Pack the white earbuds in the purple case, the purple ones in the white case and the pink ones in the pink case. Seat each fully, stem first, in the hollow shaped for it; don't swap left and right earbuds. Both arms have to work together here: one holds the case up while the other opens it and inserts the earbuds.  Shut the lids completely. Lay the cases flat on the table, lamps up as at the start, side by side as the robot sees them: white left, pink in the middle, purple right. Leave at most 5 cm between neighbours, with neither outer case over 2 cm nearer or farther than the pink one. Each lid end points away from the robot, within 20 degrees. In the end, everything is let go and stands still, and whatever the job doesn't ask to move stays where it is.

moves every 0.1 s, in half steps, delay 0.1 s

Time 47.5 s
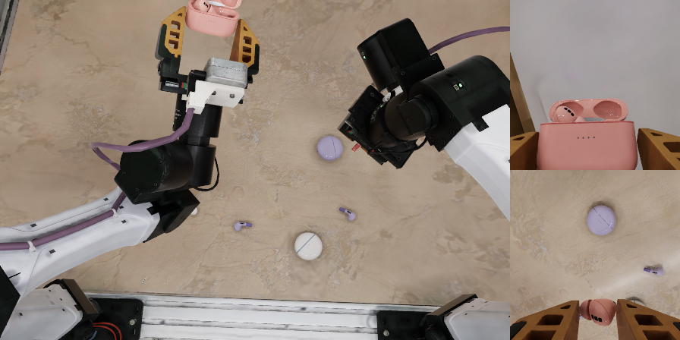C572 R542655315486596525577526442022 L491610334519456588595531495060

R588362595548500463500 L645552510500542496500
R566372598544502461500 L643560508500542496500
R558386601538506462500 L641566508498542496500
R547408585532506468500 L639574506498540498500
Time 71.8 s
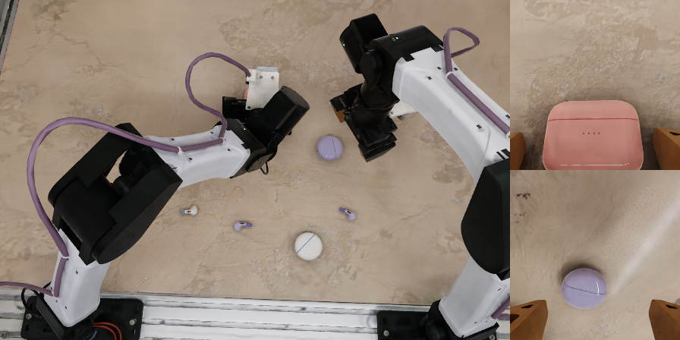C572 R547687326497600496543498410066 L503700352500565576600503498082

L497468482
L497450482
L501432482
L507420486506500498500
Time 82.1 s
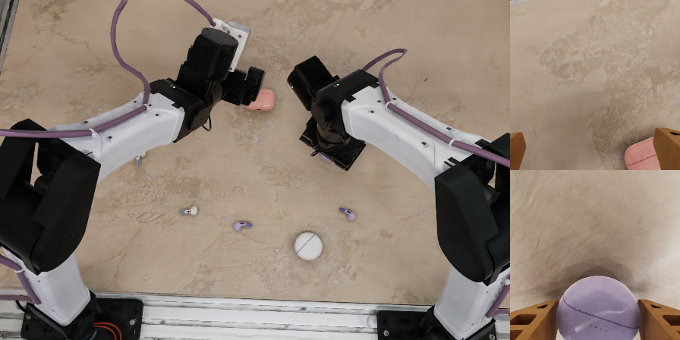C572 R539700324513599511582496443049 L491684363525566571594503465082

R491504513506458508500
R491510513504476508500
R490516509502486508500
R488510509503492510500
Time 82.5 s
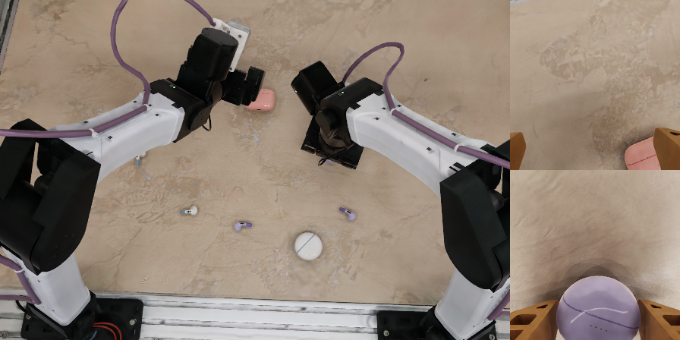C572 R539701324511598514592495461049 L491684363525566571594503465082

R488508509503496510500
R490504509503498510500
R490502509500500508500
R490502507500500508500
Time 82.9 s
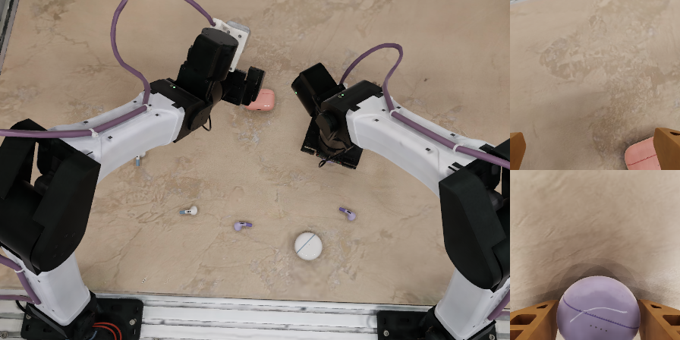C572 R539702325510598515593496463049 L491684363525566571594503465082

R490502507500500508500
R490502507500500508500
R492502504500500506500
R492502504
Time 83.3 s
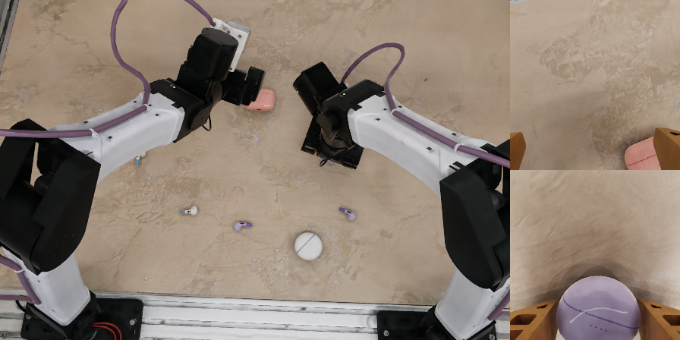C572 R539702325509599514593497463049 L491684363525566571594503465082

R494502502
hold
hold
hold
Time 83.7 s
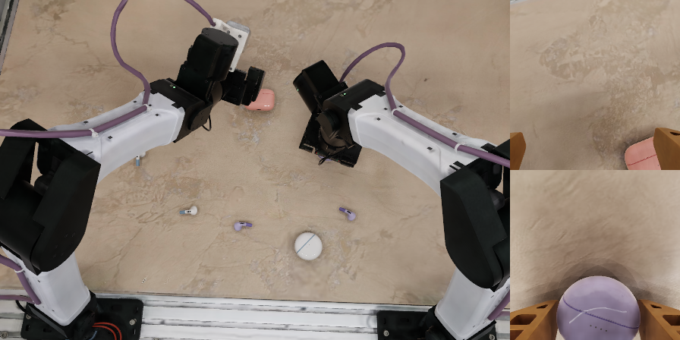C572 R538702326506599516593500463049 L491684363525566571594503465082

hold
R502502498500500498517 L496510462469496490494
R502502498500500498517 L492518426439490480494
R504502496498500498511 L490500404418480471488
R504502494 L484474395408472463488
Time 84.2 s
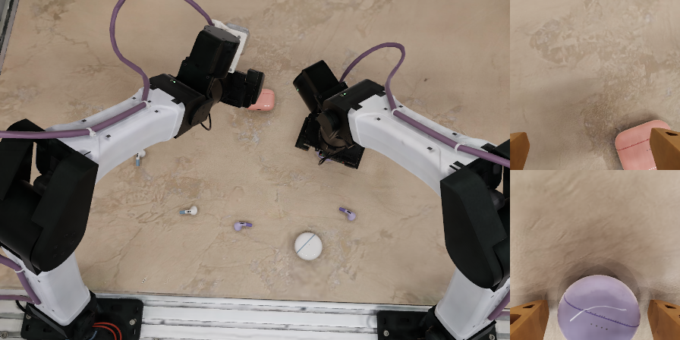C572 R538702326506599515593500463065 L492686359526575561594493467075

R506494492 L484448393404462462488
R505486490496500496500 L485438385400456462488
R507472490 L487438381394452464488
R507458490 L487446375388450466488
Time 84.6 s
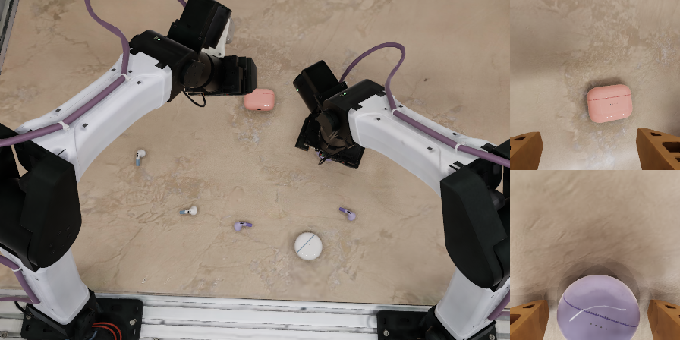C572 R538702325507599515593499463065 L491678350534588533594466493057

R504440496 L485460377384448471488
R502426504 L485476379380446475488
R507420512510508495500 L485492387385448481488
R513422515516514493500 L488488397391450484488
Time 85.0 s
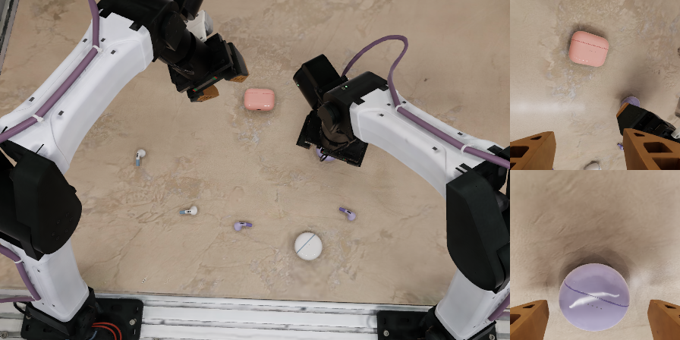C572 R538698325508599513593498463065 L491667341545589508585454527041

R517438511527526480500 L491486414411460489488
R519448509536538470500 L492486432427468492488
R508462508552544461500 L495494446448480495488
R498468502564546458500 L495500456462488496488
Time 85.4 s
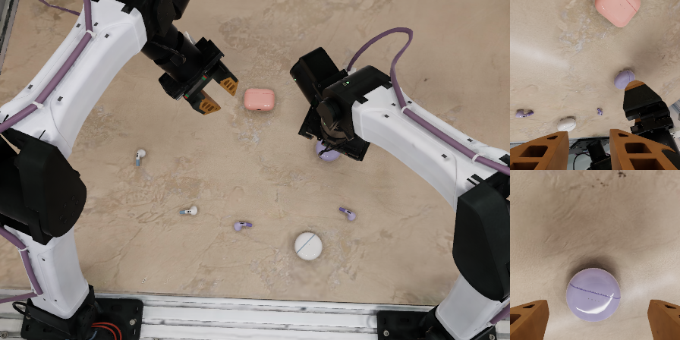C572 R539691327516596523589496454065 L490664333553583485571466561020

R500482496568542462500 L496506464470494500490
R506494492570538466500 L494506470476496499492
R512502499559530475500 L494508472478498499494
R510506507549524481500 L494508474480498499495
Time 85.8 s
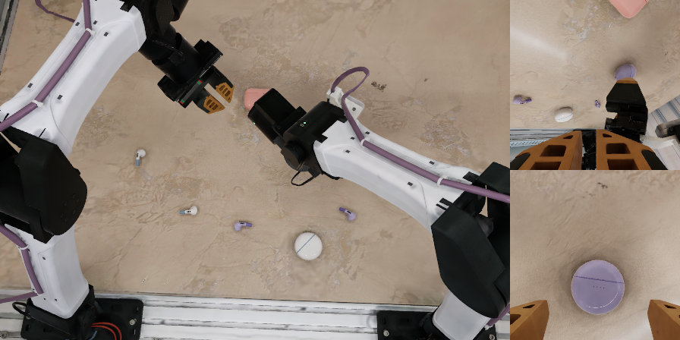C572 R536690324537583542581495441065 L490663331555582481569469566002

R513510513535518486500 L495508476482498501500
R517516511523512489500 L495508482486498501500
R514512507515508489500 L497506486492500500500
R510506503512506491500 L498506492496500500504
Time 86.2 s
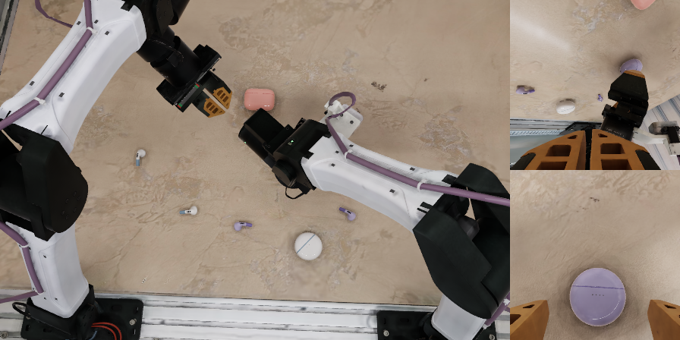C572 R537692325543575550576500435065 L489664328555580476568473568000

R506504504510504491500 L498506494
R506504502508504492500 L498506496
R508504502508504492500
R508504502506504492500
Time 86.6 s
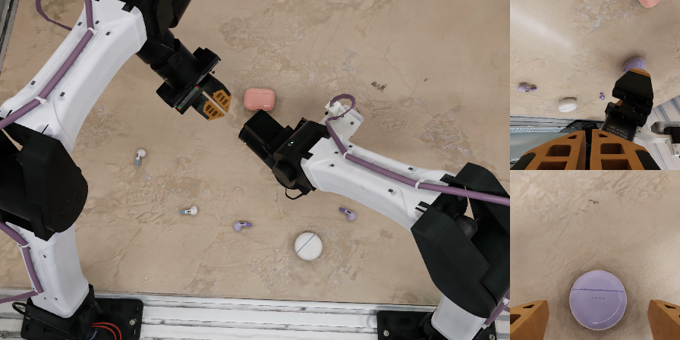C572 R537692325544574551575500434065 L489664328555579474568475569000

R506502500506502494500
hold
hold
L500496502
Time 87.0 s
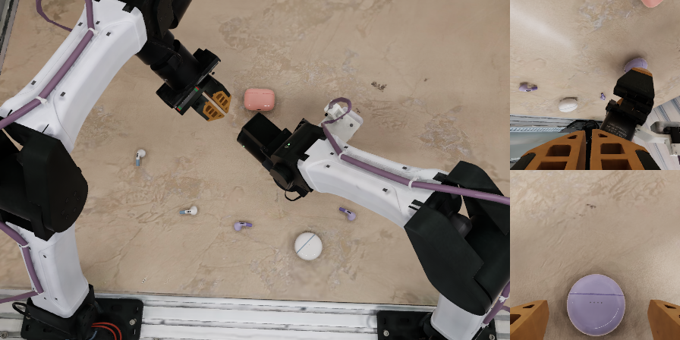C572 R538693325547571552575500434065 L489665327555579474568475569000

L500496504
L500496504
L500496504
L500496502
L500496502
L500496502
L500496502
L500498504
hold
L500498502
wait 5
R499514510500504502500
R499530520502508504500
R501544518500508502500
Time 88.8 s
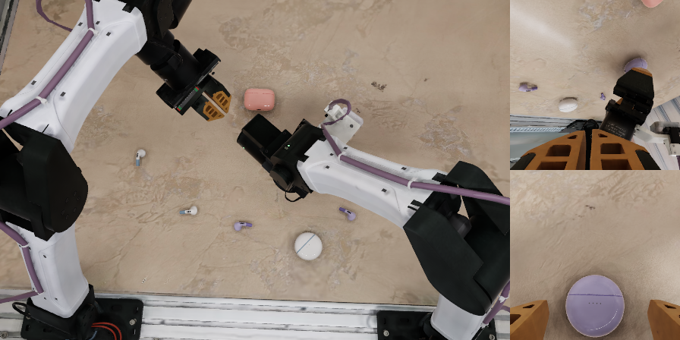C572 R538693325547571553575500433065 L489665327555579474568475569000

R499548512500506502500
R503534510502506504500
R504526508502506504500
R506518506
